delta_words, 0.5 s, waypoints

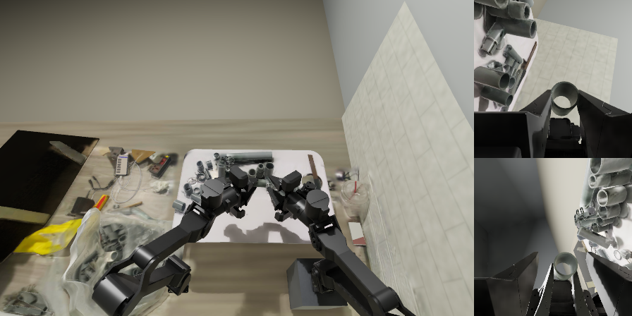R 100 743 379, -62 21 76, -5 95 -30, 48. L 47 747 383, 77 24 60, 5 -95 32, 22. Camera 914, -1 84 54, 100 2 0

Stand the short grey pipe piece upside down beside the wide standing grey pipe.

R left 20 down 4 away 2 ccw 3 close 11 L down 1 tipaway 0 close 5
